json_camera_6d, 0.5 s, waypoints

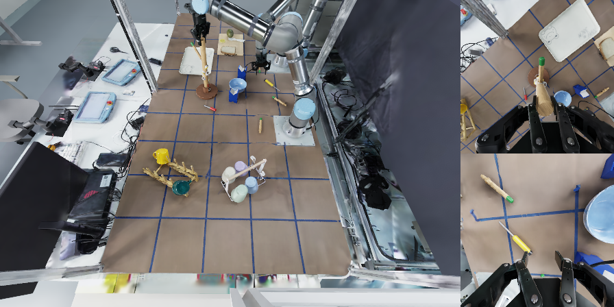R 236 -616 1407, 13 46 88, -99 -1 16, 64. L -171 -673 1105, -3 49 87, 64 -66 39, 35. Camera 1015, 3 -49 -87
{"right": {"position": [0.236, -0.616, 1.407], "rotation": [-0.079, 0.887, -0.455, -0.988, -0.008, 0.155], "gripper": 0.064}, "left": {"position": [-0.171, -0.673, 1.105], "rotation": [-0.766, -0.571, 0.296, 0.643, -0.661, 0.388], "gripper": 0.035}}

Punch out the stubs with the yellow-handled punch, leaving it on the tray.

{"right": {"position": [0.318, -0.595, 1.449], "rotation": [0.623, 0.691, -0.367, -0.782, 0.532, -0.325], "gripper": 0.064}, "left": {"position": [-0.171, -0.673, 1.105], "rotation": [-0.766, -0.572, 0.295, 0.643, -0.660, 0.389], "gripper": 0.000}}
